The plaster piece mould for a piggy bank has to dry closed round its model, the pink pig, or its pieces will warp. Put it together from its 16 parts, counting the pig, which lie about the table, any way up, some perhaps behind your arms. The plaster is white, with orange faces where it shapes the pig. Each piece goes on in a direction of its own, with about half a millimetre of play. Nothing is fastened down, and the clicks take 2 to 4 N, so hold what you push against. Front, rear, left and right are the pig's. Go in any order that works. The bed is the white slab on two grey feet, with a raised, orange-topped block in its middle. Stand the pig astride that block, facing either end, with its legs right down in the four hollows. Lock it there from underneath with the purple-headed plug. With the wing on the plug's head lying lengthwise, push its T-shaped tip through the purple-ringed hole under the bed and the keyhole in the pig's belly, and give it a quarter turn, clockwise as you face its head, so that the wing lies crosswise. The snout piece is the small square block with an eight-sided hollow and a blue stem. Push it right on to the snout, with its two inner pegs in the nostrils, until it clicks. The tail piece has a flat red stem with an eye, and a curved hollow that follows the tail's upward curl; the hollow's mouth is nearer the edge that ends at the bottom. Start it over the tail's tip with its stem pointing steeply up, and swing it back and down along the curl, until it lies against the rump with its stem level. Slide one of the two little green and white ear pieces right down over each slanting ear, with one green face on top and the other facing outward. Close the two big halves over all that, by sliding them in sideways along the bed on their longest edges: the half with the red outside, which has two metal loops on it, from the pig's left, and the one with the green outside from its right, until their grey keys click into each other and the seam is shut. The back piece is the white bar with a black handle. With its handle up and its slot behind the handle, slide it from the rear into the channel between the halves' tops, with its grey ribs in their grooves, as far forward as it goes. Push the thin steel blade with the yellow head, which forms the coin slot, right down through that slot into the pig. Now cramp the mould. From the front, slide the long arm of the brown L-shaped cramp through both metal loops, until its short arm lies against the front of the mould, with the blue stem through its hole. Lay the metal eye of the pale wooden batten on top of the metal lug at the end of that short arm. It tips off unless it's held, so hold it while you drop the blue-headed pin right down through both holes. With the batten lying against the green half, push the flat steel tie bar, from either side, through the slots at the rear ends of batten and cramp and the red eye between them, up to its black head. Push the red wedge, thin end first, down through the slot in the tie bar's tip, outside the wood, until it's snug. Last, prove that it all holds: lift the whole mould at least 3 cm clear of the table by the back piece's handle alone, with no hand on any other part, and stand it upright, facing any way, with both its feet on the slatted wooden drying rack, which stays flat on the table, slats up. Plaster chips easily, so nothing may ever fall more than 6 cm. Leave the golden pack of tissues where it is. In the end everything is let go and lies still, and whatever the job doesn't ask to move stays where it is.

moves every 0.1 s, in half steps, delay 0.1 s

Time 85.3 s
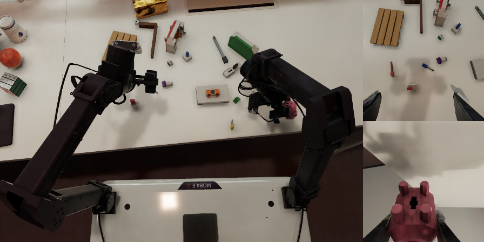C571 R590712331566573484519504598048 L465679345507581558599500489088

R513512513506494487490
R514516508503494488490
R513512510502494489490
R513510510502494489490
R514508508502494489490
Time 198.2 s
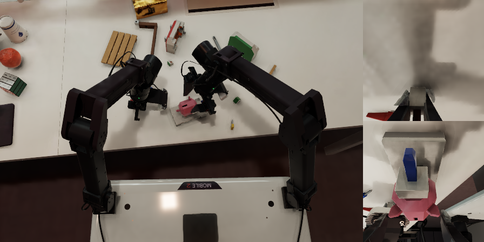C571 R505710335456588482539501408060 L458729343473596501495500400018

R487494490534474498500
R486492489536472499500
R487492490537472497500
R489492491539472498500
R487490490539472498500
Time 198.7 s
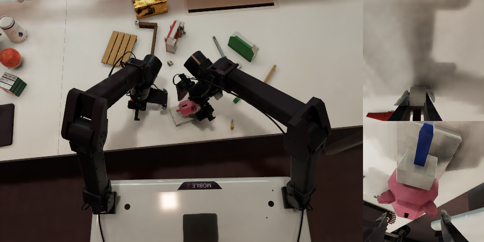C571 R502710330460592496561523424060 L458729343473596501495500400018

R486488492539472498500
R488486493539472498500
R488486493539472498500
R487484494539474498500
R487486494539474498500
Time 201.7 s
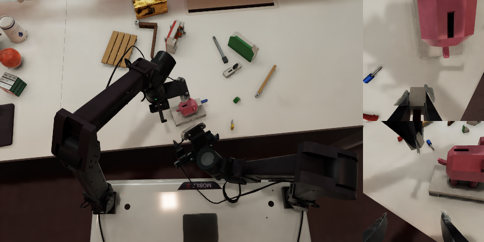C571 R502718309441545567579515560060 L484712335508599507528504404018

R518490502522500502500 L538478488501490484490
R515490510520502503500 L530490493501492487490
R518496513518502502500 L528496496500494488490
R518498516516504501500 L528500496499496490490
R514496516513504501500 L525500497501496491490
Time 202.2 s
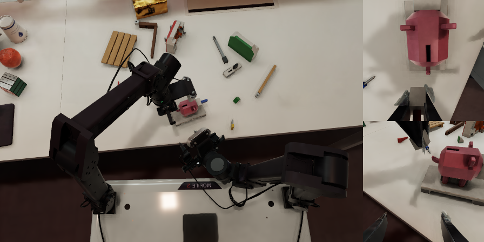C571 R506720310440538571577504563060 L491710332517598507533501406018

R512494515512504503500 L523502498500496493490
R515494514512504503500 L520502498500496493490
R515494514512502503500 L522502499500496493490
R513494513511502502500 L520502498500496493490
R506492509508502503500 L514502500
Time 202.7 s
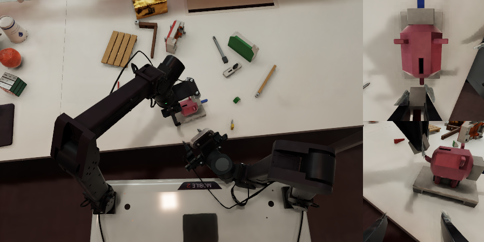C571 R508721312441534573577499563060 L494711332520598507536499407018

R501490506504502505500 L509500501
R502490504 L506498501
R502492504 L507498500
R502492504 L507498500
R502492504 L504498500
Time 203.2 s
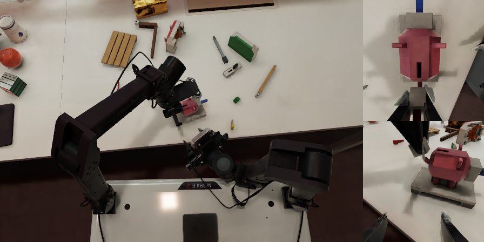C571 R508720312440533573577499563060 L495711332520598507536499407018

R502494504
R502496504
hold
hold
hold
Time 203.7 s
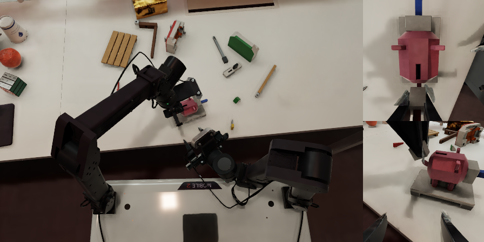C571 R508719312441532574578500563060 L495711332521598507536499407018

hold
hold
L505502503503500499490
L511504505
L510502504
L505502503505500492490
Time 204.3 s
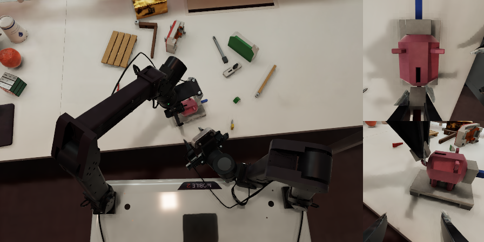C571 R509719312441532574578499563060 L496712332522597508536499407018

L502502504507500485490
L505500503508502479490
L505498503509502478490
L503500502510502480490
L500500500509502482490
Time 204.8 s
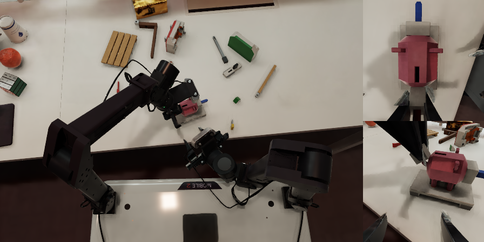C571 R509719312441532574578499563060 L496713331534593513537499407018

L502498501505502489490
L503498502503502495490
L502498504
hold
hold
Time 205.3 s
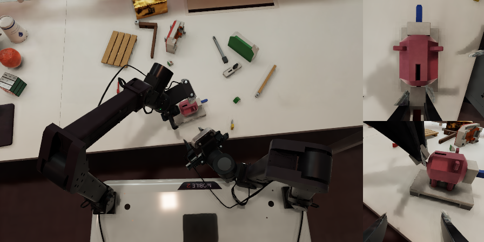C571 R509719312441532574578499563060 L496713332538591514537499407018

hold
L503496502505502492490
L507496504508502484490
L507498504507500481490
L507498504507500481490
L503498502506500483490
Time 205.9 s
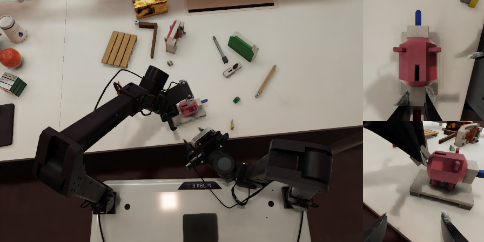C571 R509719312441532574578499563060 L496713332548586518537499407018

L501500498505500484490
L503500499505500489490
hold
hold
hold
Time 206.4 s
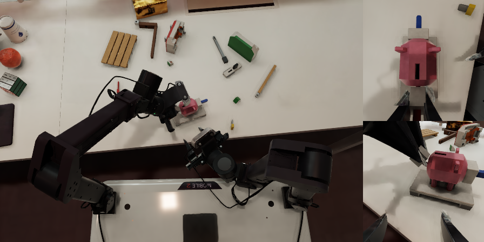C571 R509719312441532574578499563060 L496713332553583520537500407018

hold
L503498502503502492490
L507496504507502485490
L507496504509502482490
L504496505509502482490
L503498502506500483490
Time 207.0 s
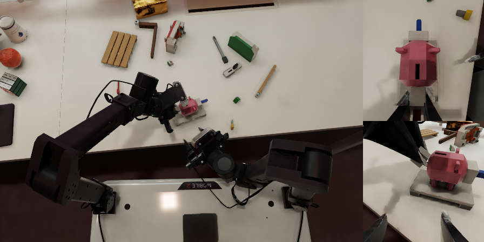C571 R509719312441532574578499563060 L496713332561576523536499407018

L502500501505500484490
L502500501504500490490
hold
hold
hold
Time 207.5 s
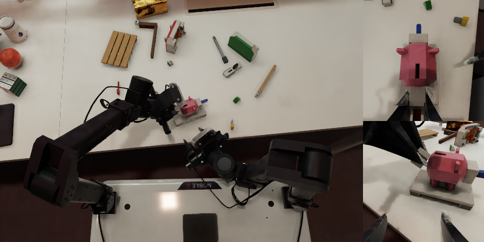C571 R509719312441532574578499563060 L497714332565572525536499407018

L502496504504500490490
L506494506508500484490
L506496506510500480490
L506496506510500480490
L503498502506500483490
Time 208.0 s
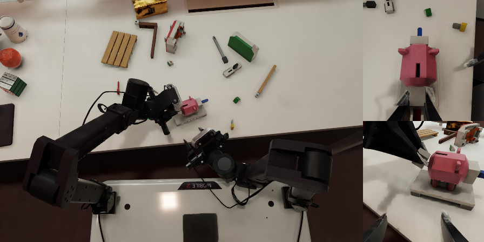C571 R509719312441532574578499563060 L497714332572564528536499407018

L500502500504500486490
L500502500501500491490
hold
hold
hold
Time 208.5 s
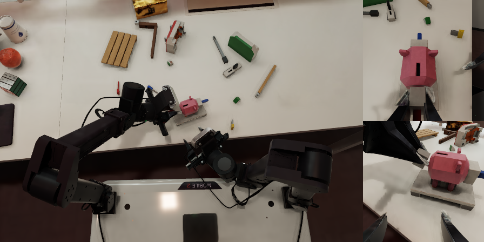C571 R509719312441532574578499563060 L497714332576559529536498407018

hold
hold
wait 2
L503498502505500492490
L506494506510502485490
L505498503508502484490
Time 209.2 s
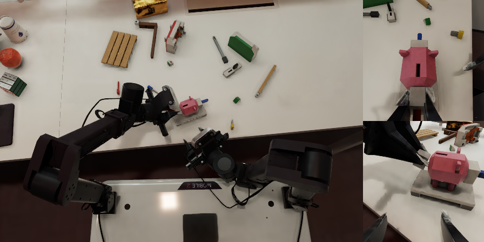C571 R509719312441532574578499563060 L497714332578555530536499407018

L503502499505500484490
L501502498502500489490
hold
hold
hold
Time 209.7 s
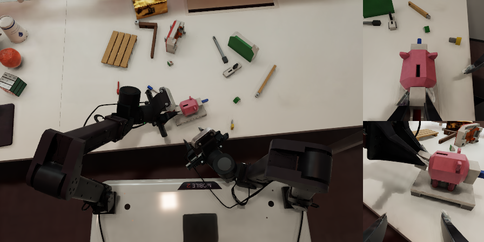C571 R509719312441532574578499563060 L498714332582548530536498407018

hold
L503496502505500492490
L504492505510500485490
L504490505510502480490
L504490505511502479490
L503498502509500482490
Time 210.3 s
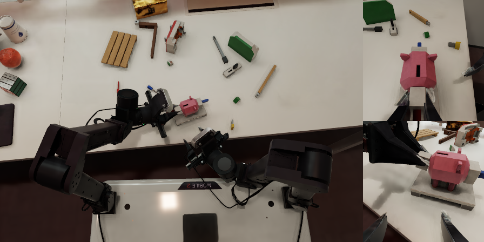C571 R509719312441532574578499563060 L498714332587538532535498406018

L502502501507500485490
L500502500504500490490
hold
hold
hold
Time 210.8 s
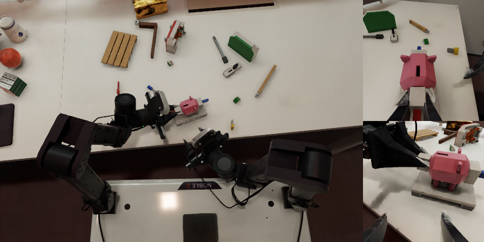C571 R509719312441532574578499563060 L498715332589531533535498406018

hold
L502502501501500494490
L503502502505500489490
L503498502504500490490
hold
hold
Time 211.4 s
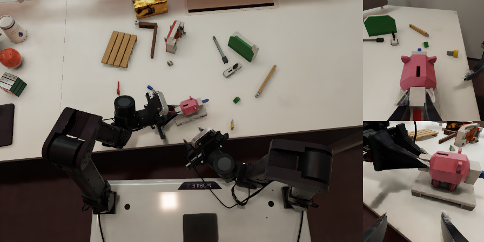C571 R509719312441532574578499563060 L498715333591526533535498406018

hold
hold
L500500500502500501514
L500500500500500500513
L500500500500500500511
hold
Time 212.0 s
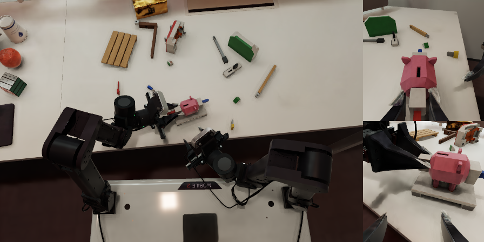C571 R509719312441532574578499563060 L499715333591526533535498406029

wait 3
L490500494
L479498489
L484496492
L485494493
L484494492
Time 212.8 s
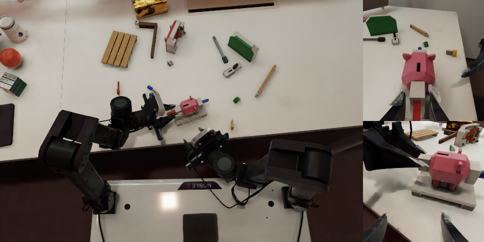C571 R509719312441532574578499563060 L495714331591526533535497406029

L483496494
L485496493
L485496493
L485496493
L485496493
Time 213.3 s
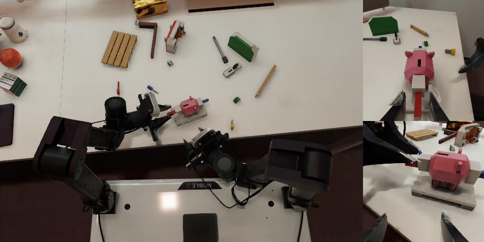C571 R509719312441532574578499563060 L492713330591526533535497406029

L492498495
L498500496
hold
hold
R522504480497506493471
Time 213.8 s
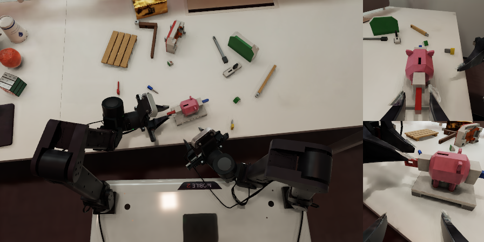C571 R509719312441532574578499563060 L491713330591526533535497406029

R542508463492510486471
R548500445490506486483
R545494439490502489500
R540492440491500492500
R510492485480510490500
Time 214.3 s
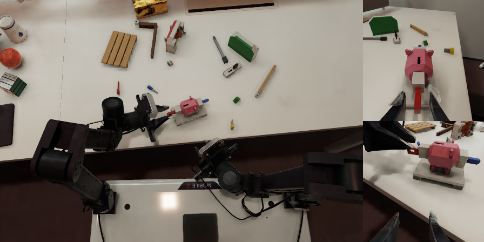C571 R517717300444539573579498562033 L491713330591526533535497406029

R484490525471520489500
R472490549467526489500
R478498554464526487500
R488500561462526488500
R496500563463526491500
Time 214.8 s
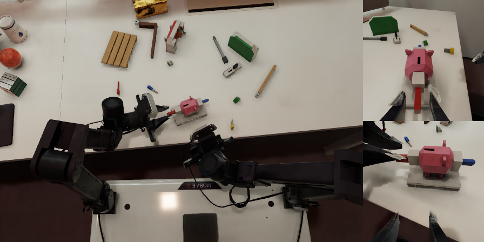C571 R511712312462558572590505543033 L491713330591526533535497406029

R506498563463528491500
R510496560464528494500
R520494555464530494500
R527492552463530496500
R534488547464530497500
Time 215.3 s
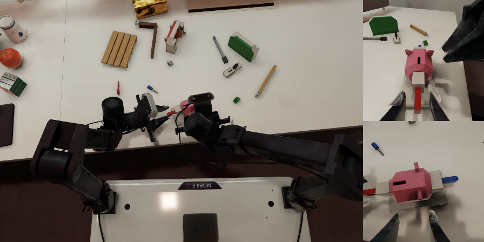C571 R513709329480577561598511518033 L491713330591526533535497406029

R539488543466530498500
R542486538466532498500
R547484534465532499500
R551482527465532499500
R552480523467534500500
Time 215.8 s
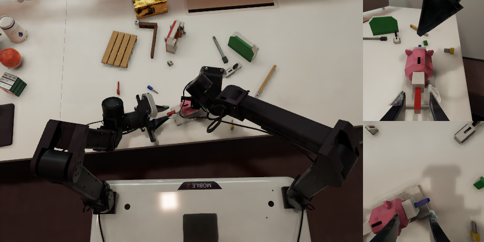C571 R523703342495590543598513485033 L491713330591526533535497406029

R554478515467534500500
R556478512467534500500
R560476507467534503500
R559478504467536503500
R558478498469536504500
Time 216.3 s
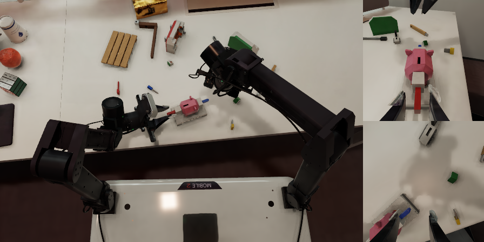C571 R534697347501597525591510459033 L491713330591526533535497406029

R557480496469536504500
R554482493471536505500
R552484497472536506500
R545502507479534508500
R542520517485532509500
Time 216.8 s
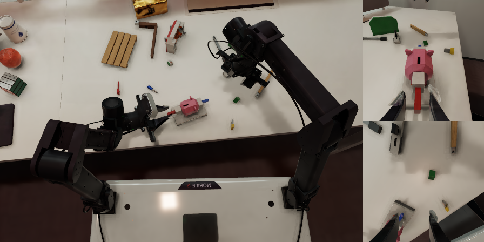C571 R548694351500600507573505431033 L491713330591526533535497406029

R524548503488520504500
R511566490490508501500
R501570484492502502500
R499546490
R499534490496502502500
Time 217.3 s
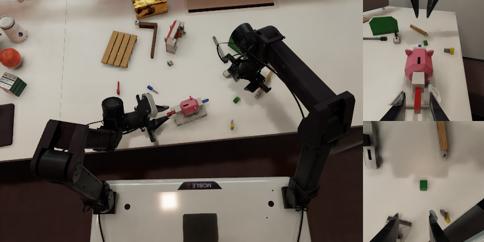C571 R551708351500600502568501427033 L491713330591526533535497406029

R500532488
R502532485
R500524488497500501500
R501516491
R501512491
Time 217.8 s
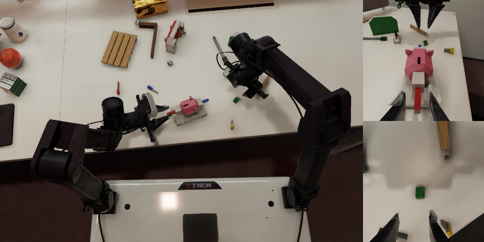C571 R551715350500600501568501427033 L491713330591526533535497406029

R502512489496500500500
R501510491
R502512489
R503516488
R502510489
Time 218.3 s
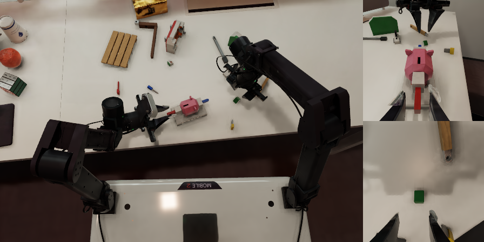C571 R551718349500600501568500427033 L491713330591526533535497406029

R501504491
R501500491
R501500491
R501500491
R501500491
R501500491
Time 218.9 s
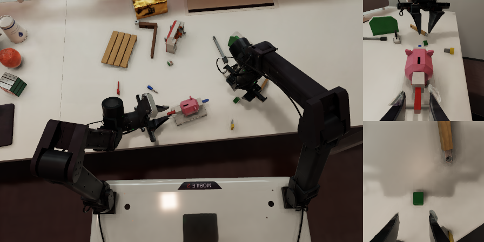C571 R552719349500600501568500427033 L491713330591526533535497406029

R500500493
R500500496
hold
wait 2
R497516501
R496528502
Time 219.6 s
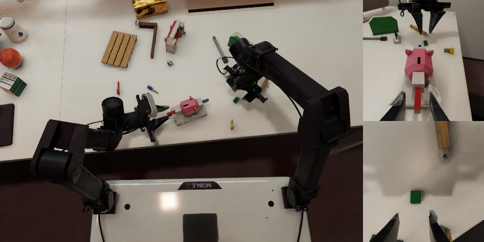C571 R552720347501600499568499427033 L491713330591526533535497406029

R497532505501498503500
R496520507
R499514506
R500516504
R501518503
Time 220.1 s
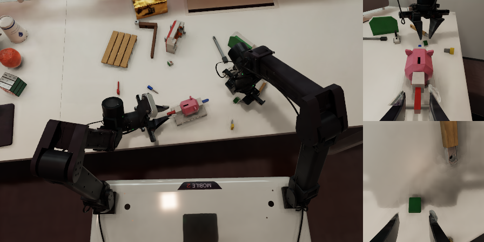C571 R551725347500600499568499427033 L491713330591526533535497406029

R500518504
R500516504
R500516504
R500512504
R500508504
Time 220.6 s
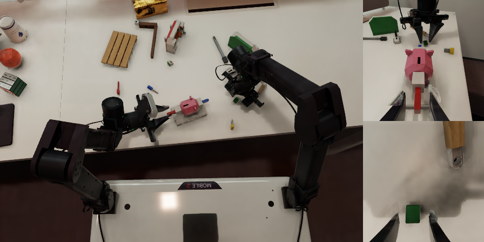C571 R551729347500600499568499427033 L491713330591526533535497406029

R500502504
R500502504
hold
hold
hold
hold
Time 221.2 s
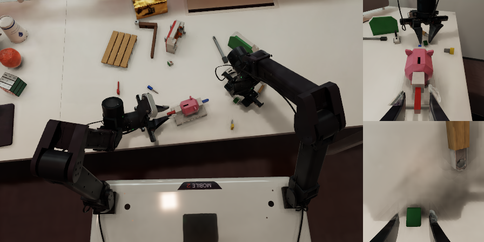C571 R551729348499600499569500427033 L491713330591526533535497406029

R502500501498500499467
R500500500498500499467
R500498500498500499482
R501498498500500500485
R501498498500500500485
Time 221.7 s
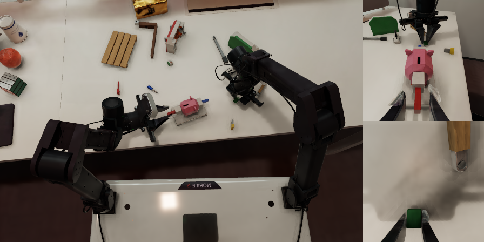C571 R551729348500600499569499427015 L491713330591526533535497406029

R500498500500500500485
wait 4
R501480503501498498490
R502460504502496497490
R487446501512482496490
R471442498520470494490
R459452493525464494490
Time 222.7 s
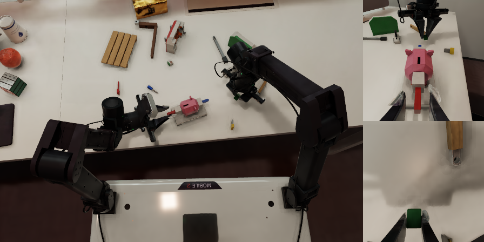C571 R548720348501600505575502434015 L491713330591526533535497406029

R459464493526462493490
R463472496526464493490
R460472496526464493490
R459472493528464494490
R458472492530464493490
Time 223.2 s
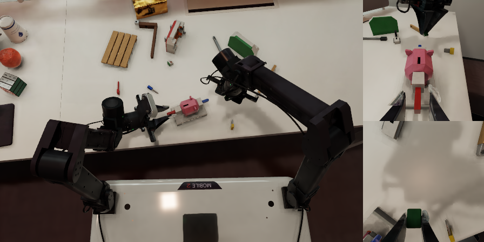C571 R537712344500597525593509464015 L491713330591526533535497406029

R456474491530464493490
R456474491530464493490
R457476490531464496490
R455476489531466496490
R456480484533468497490
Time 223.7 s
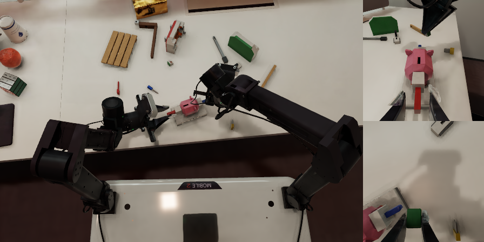C571 R528708340494591541599510492015 L491713330591526533535497406029

R456482480533468497490
R459484475531468496490
R459484475531470496490
R472488487523482498490
R478490491522486499490
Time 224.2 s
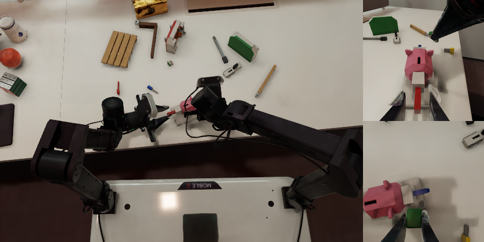C571 R519706332484581556598505520015 L491713330591526533535497406029

R481488488521486501490
R477488483521484501490
R480488490518488502490
R484496499515492502490
R485500505513494501490
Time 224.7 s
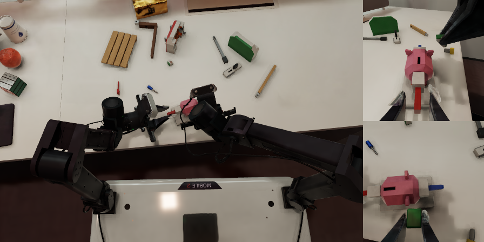C571 R515706328478576562595502531015 L491713330591526533535497406029

R486504508512494500490
R486506508512494500490
R487510506512494500490
R488506504509496501490
R491500506506498501490
